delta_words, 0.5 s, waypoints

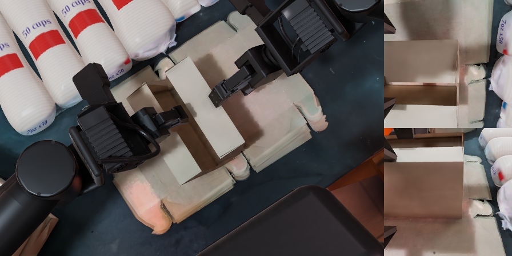R 67 956 260, -55 76 -34, 64 65 41, 82. L -49 948 193, 36 90 24, 76 -44 48, 81. Camera 1074, 0 98 20, 100 0 0

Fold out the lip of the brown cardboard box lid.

R right 2 down 2 away 1 tipaway 0 close 2 L left 41 down 38 near 29 tipnear 5 tipleft 8 close 1
